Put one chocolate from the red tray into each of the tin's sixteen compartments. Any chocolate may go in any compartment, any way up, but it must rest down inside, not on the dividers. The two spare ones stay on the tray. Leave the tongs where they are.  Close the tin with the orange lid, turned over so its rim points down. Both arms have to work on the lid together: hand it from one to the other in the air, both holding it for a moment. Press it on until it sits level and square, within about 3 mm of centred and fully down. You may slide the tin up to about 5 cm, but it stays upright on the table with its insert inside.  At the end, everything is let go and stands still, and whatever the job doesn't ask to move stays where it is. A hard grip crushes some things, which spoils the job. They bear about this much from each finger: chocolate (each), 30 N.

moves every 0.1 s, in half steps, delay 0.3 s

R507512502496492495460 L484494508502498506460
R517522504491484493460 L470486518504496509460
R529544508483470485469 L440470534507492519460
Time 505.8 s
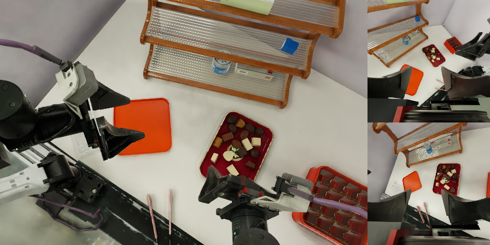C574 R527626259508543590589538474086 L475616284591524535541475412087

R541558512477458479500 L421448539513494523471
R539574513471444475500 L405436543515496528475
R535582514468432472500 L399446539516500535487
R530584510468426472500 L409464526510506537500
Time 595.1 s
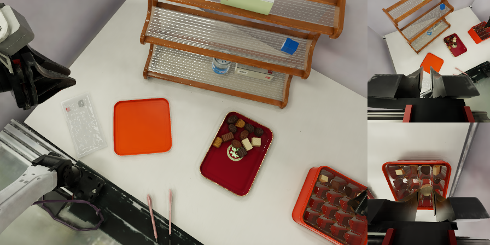C574 R623673241517593533586502449032 L447603299575545549555499416020

R494530502495498504500
R494526502495498504500
R497522503
R497522503
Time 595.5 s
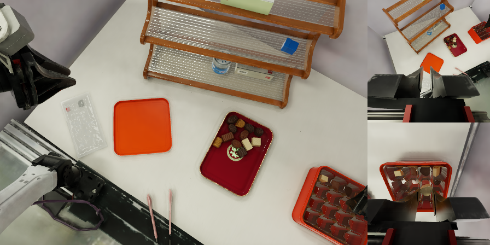C574 R623675241518593534586502449032 L447603299575545549555499416020

R497522503
R497522503
R497522503
R497518503
R499510503
hold
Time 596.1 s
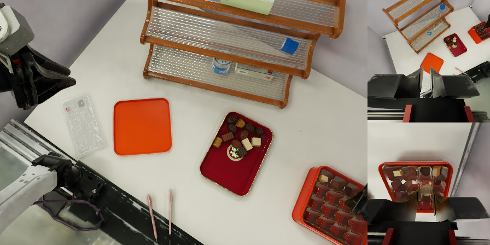C574 R622677241517593533586503449032 L447603299575545549555499416020

R503498501
R504496500
R502496499
R502498499
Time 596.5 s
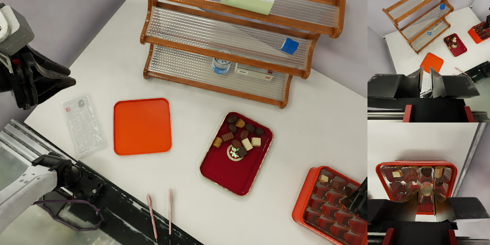C574 R622679241515594532586503449032 L447603299575545549555499416020

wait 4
R503496501502500499514
R501496502500500500505
R501484502
R501474502502500499495
R499450503
R497430503
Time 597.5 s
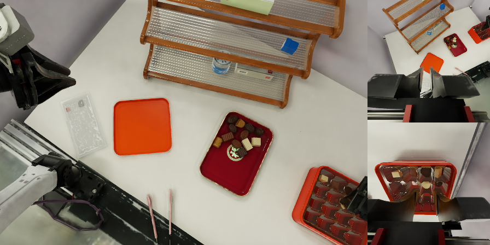C574 R622679241516594532586503449040 L447603299575545549555499416020

R467416521502486499500
R435412538502470499500
R396432553500450500500
R376452563500438500500
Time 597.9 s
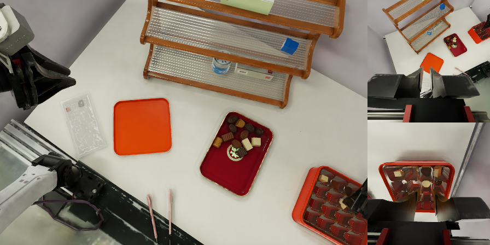C574 R622675242515594532586503450037 L447603299575545549555499416020

R370472563501432502500
R369482561501430504500
R367492556500430506500
R366496554498428507500
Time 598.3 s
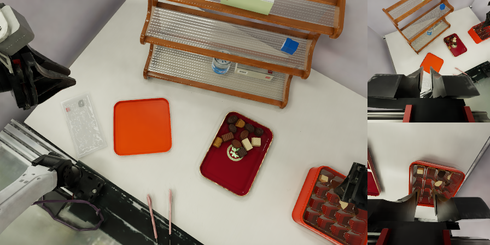C574 R609667252510593534596500472037 L447603299575545549555499416020

R366498554498428507500
R366498554498428507500
R370500559500428506500
R374502563500428506500
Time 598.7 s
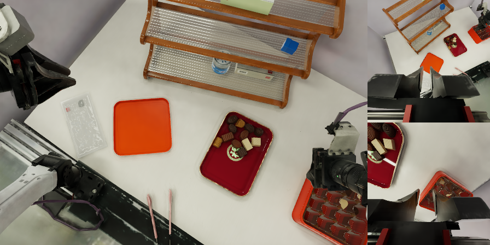C574 R590666263497594535600500508037 L447603299575545549555499416020

R377506565498428507500
R376508563498428507500
R376510561497426508500
R376514556497426508500
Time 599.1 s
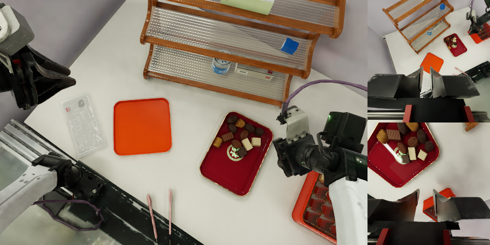C574 R570667274485594532590500543037 L447603299575545549555499416020

R393532545496440506500
R413552531494454507500
R448558509494474507500
R474554506497488508500
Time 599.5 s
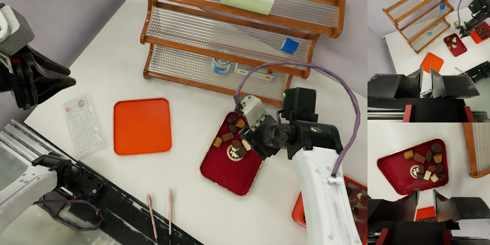C574 R552669286475594524568500573037 L447603299575545549555499416020

R491530505501496508500
R494520500500498506500
R493514494497500508500
R495514491495500508500
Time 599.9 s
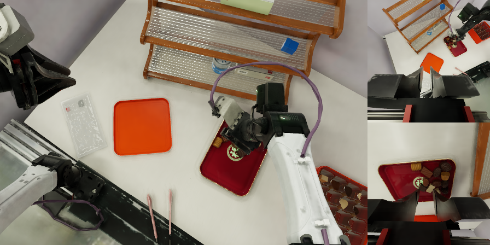C574 R544677289472594518557501582037 L447603299575545549555499416020

R493514488495500508500
R493514488494500507500
R493514488494500507500
R496508491495500504500
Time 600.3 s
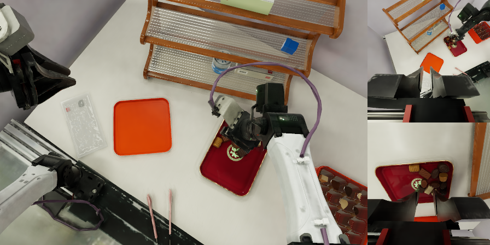C574 R544677290471594520556500583037 L447603299575545549555499416020

R499504492
R500502494
R500500496
hold
